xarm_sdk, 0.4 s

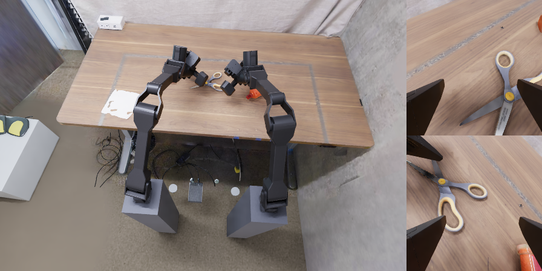R 568 -87 92, 63 39 -67, 73 -61 32, 86. L 610 74 77, 66 -47 -59, -63 -77 -9, 86. Camera -194 10 908, 47 2 -88, 7 -100 2
right.set_servo_cartesian([567.6, -86.5, 92.4, 154.5, -41.8, 67.7])
right.set_gripper_position(847)
left.set_servo_cartesian([609.8, 74.2, 77.2, -171.5, -53.3, -46.0])
left.set_gripper_position(850)

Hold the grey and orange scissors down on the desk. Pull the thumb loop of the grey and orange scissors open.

finish()
